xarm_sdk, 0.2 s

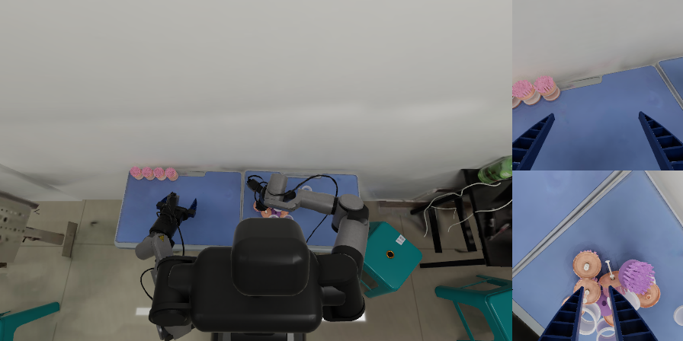R 343 -35 115, 15 15 -98, 74 -67 1, 30. L 342 323 183, 80 -19 -56, -24 -97 -1, 102. Camera 19 -4 1364, 36 0 -93, -1 -100 -1
right.set_servo_cartesian([343.3, -35.3, 114.8, 179.3, -12.5, 48.3])
right.set_gripper_position(246)
left.set_servo_cartesian([342.1, 323.4, 183.0, -179.1, -55.8, -14.6])
left.set_gripper_position(850)

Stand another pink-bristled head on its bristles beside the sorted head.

right.set_servo_cartesian([341.4, -29.1, 102.1, 179.2, -12.3, 48.5])
right.set_gripper_position(238)
